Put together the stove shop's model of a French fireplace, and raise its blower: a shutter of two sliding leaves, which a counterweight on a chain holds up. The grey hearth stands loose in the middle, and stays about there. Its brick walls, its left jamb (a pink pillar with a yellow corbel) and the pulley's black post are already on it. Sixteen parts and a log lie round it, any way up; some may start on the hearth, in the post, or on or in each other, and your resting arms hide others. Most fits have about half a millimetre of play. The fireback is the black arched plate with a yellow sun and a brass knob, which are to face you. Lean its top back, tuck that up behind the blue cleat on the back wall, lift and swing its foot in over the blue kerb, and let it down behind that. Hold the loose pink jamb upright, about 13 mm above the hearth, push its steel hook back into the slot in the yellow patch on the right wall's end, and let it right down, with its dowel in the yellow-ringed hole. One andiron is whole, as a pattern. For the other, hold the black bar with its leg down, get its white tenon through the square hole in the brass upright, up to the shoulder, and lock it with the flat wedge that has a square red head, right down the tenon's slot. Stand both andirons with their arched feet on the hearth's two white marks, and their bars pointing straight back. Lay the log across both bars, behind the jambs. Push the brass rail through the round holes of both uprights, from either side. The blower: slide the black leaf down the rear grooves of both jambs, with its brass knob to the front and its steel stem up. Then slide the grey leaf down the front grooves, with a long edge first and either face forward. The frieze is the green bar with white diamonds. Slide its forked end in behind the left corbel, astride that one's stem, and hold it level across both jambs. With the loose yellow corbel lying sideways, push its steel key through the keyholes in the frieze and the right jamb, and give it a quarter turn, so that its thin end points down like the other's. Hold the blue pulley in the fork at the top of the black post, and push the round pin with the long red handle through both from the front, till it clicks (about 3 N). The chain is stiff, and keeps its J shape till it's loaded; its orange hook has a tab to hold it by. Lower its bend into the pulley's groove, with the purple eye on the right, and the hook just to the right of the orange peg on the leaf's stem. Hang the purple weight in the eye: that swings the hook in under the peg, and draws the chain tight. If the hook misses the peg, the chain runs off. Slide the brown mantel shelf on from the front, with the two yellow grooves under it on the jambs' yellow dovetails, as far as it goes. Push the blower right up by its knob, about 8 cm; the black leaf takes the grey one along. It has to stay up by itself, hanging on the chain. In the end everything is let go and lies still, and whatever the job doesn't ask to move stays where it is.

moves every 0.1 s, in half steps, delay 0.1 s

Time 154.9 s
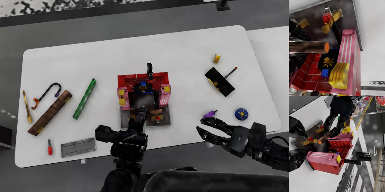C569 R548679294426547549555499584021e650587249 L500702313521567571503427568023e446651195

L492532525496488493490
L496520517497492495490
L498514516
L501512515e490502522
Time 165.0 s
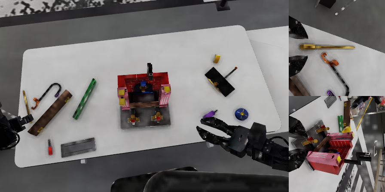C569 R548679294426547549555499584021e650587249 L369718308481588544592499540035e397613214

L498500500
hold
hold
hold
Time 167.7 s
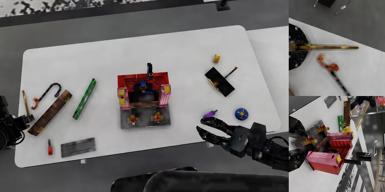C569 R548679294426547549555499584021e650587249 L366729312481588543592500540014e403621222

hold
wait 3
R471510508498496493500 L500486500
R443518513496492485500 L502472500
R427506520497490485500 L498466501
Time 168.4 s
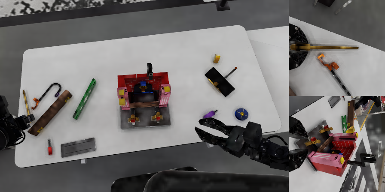C569 R546682294428552546553498585021e649589250 L367727312481588544592500540014e402621221

R429504522500490484506 L505460505501508502490
R428510524501488480506 L511452507501516504490
R430506524502488482505 L512452509503516505490
R433506529503490480500 L519462515505522505490
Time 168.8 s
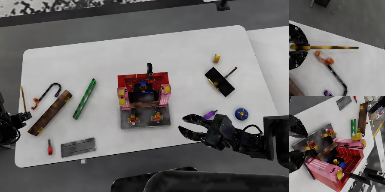C569 R532686297433563539546493589026e645600255 L368719313482587546594502534014e399616218

R433514529502488476500 L525470516504530507490
R445504524502490484500 L520480511502524507490
R448508529503490480505 L520482509504524507490
R447524532503488470505 L525478514506532508490
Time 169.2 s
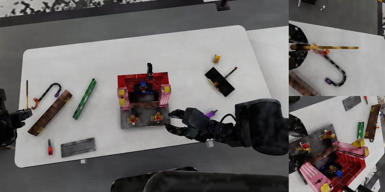C569 R522690301442574534537486592027e634613265 L372713316487585551598505517014e397612215

R433516537503486470506 L530480511506538510490
R441518541503486470500e376554571 L531486507506538510490
R447522543502486467506e375534567 L532490506506536510490
R451524540500486467505 L531494499506536510490
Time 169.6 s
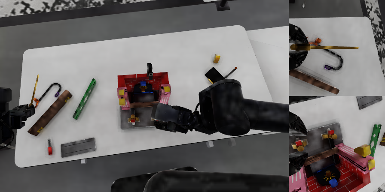C569 R511696307457585530523479595034e613625279 L378709319495582558599512491014e395609213

R460526540502486467500 L533494498506536510490
R470530538500486467500 L534496496506536510490
R484534539500486465500e399450562 L538498495506538510490
R493536546503486464500e402436559 L537498492506538510490
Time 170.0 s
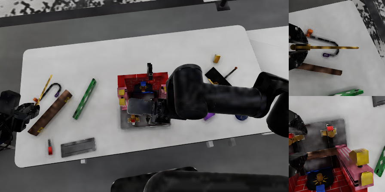C569 R504702313476594525508476597037e589624290 L385707319506579562592520466014e394607211

R510538552505486464500 L539498491506536510490
R520540552506486465500 L539496491506534510490
R519524533505492479500 L546496488506536510490
R507506514504496493500 L548496487506536510490
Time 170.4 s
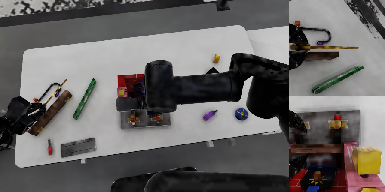C569 R505710321496597525493474596038e572614298 L393706318517576562577529444014e394606210

Re491478510 L553498484504536509490
Re491474512 L558498483506536510490
R500498508 L564500482506536510490
R499498504 L566502481506536510490
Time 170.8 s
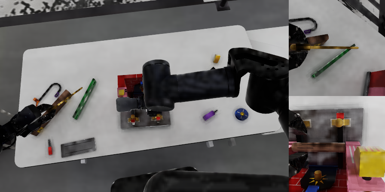C569 R506710322497596526492474596038e570610300 L404705315527575560557537427014e393605209

L571504480506536508490e504510493
L571506480504534507490e506512493
Re491476510 L551506485503522505490
Re491476510 L553506486505520503490
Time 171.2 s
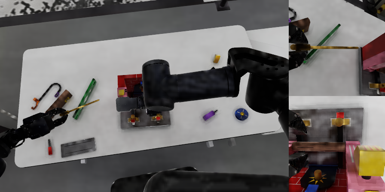C569 R505710322497597526492474596038e570610300 L417707311536576555536543417014e394607208

R502498507 L562512482505524505490
L571514478503524505490
L566514483503522503490
L557514487503518503490
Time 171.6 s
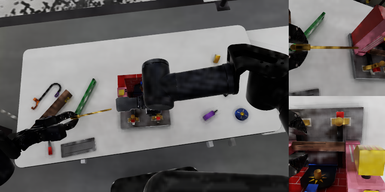C569 R506710322497596526491473596038e569608301 L429709307542576550520547414014e395608208

Re492482506 L548512487503514503490
Re492480506 L539508491503512503490
R503500505 L526504496502508500490
L521506499
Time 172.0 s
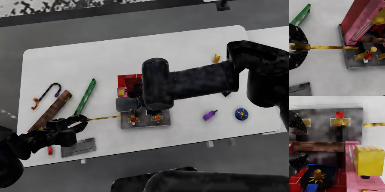C569 R505710322497596526491473596038e569606302 L437712305545576548510549413014e396611209

L518508502
L520510501
L518508500500502500490
L516508500
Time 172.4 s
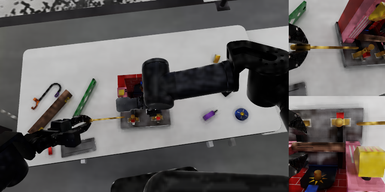C569 R506710322497596526491474596038e568605302 L441713305545576547509549413014e396612209

Re495488505 L515508499
Re495486505 L515506499502502500490
R499498504 L512506501
L510504500
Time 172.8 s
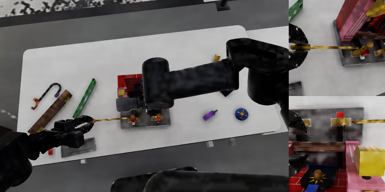C569 R506710322497596526491473596038e568604302 L443715305545576547508549413014e397614210

hold
hold
hold
hold
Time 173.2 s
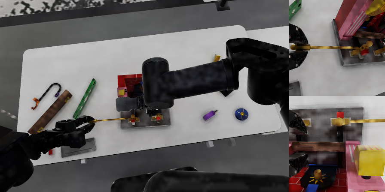C569 R506710322497596526491473596038e568604302 L444715305546576547508549413014e397614210

hold
hold
R501514506
R501526513500502500500
R503530513
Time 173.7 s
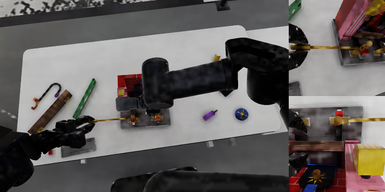C569 R505711323497596526492473596038e567604302 L444715305546575547508549413014e397614210

R502526509500502498500
R502520507
R501514504
R501512504
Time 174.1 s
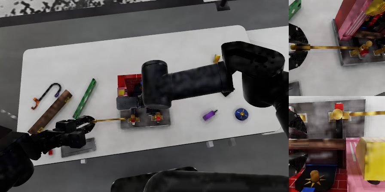C569 R505716325498596527493473596038e565606301 L444715305546575547508549413014e397614210

R500514502e502518492
R501516502e502520492
R502516499
R501510502
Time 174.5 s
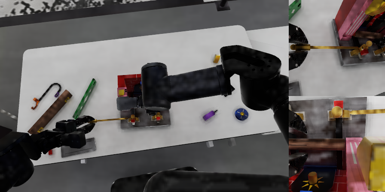C569 R505718326498596527492473596038e565608300 L444715305546575547508549413014e397614210

R500504500
hold
R500502498500502500463
R500502498500502500463
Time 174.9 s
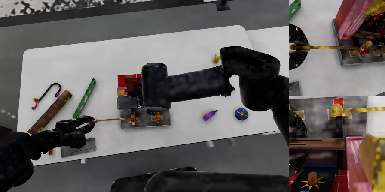C569 R505719327498596527493473596033e565608300 L444715305546575547508549413014e397614210

R500500498500500500473
R500500498500500500478
R500500500500500500478
R502500500500500500478
